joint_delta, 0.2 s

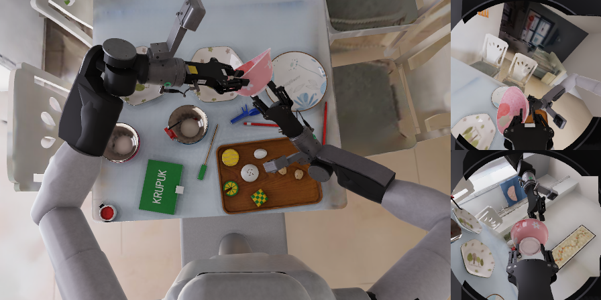R joints 44 56 -93 -98 -12 -12 -56, 461 -84 241, 72 60 35, 9 -57 81, 59. L joints -55 33 42 -88 -55 60 -47, 470 -24 320, 4 -89 -46, -88 -25 41, 25. Camera 201 25 1012, 15 -1 -99, -6 -100 0

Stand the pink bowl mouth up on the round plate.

R500500500500500500500459 L501489507504497495513484
